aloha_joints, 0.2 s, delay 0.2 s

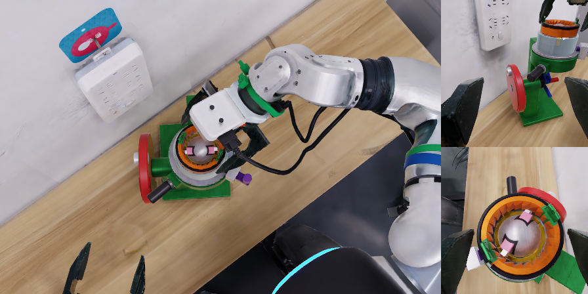R joints -73 -57 44 -10 44 46 53, 280 -27 259, 3 73 -69, 100 -3 1, 79. L joints 13 88 -31 -10 -69 -52 -29, 226 167 244, 62 -78 -5, -78 -62 0, 70. Camera 127 59 1050, 17 -12 -98, -60 -80 0
[0.233, 1.535, -0.535, -0.170, -1.199, -0.901, -0.504, 0.88, -1.270, -0.995, 0.763, -0.182, 0.767, 0.797, 0.920, 0.99]

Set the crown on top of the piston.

[0.233, 1.535, -0.535, -0.170, -1.199, -0.901, -0.504, 0.88, -1.295, -1.096, 0.703, -0.179, 0.814, 0.805, 0.983, 1.00]
